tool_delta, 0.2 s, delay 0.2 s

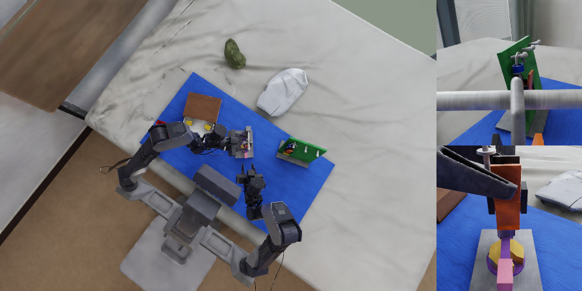R 133 1055 66, -1 61 80, 100 0 1, 39. L 125 1013 168, 93 37 2, 2 1 -100, 51. Camera 1204, -1 99 16, 100 1 0

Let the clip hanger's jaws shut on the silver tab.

R524497507501511500518 L504496498495500489458
